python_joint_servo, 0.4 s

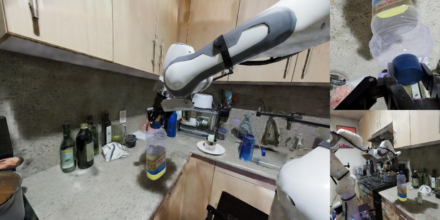R joints -16 -31 15 -145 -1 139 18, 483 -21 304, 38 -14 -91, 34 94 0, 42. Camera 146 380 468, 58 -80 -17, -80 -59 7
arm.servo_j([-0.273, -0.543, 0.265, -2.534, -0.011, 2.426, 0.315])
arm.gripper.move(0.042)

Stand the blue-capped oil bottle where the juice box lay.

arm.servo_j([-0.328, -0.461, 0.061, -2.524, -0.020, 2.516, 0.068])
arm.gripper.move(0.003)
